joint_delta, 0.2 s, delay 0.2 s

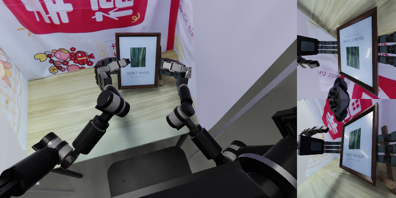R joints 109 -97 -97 -80 123 -58 -38, 554 -163 262, 38 92 11, -41 6 91, 114, tips -112 -40 144, -164 -175 125, -137 -195 121, -111 -216 118. L joints -124 -89 -50 81 44 -86 44, 592 10 292, 22 -96 -17, 42 25 -87, 114, tips -111 42 144, -163 175 123, -137 196 119, -110 215 115. Camera 11 40 1060, 43 -12 -90, -26 -97 0

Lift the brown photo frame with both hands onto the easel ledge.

R557477427628339348691500t500500500i500500500m500500500r500500500 L477585479449376739497500t500500500i500500500m500500499r500500500
